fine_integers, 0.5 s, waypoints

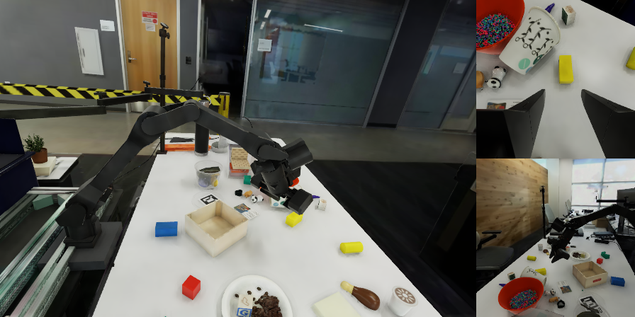R 548 51 99, 48 30 -83, 55 -84 1, 46. Camera 276 -506 499, 18 89 -41, 98 -15 11
54821,5146,9889,-27450,-8213,-8480,4594

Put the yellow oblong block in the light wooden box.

58357,5121,9389,-26842,-8622,-8698,4453
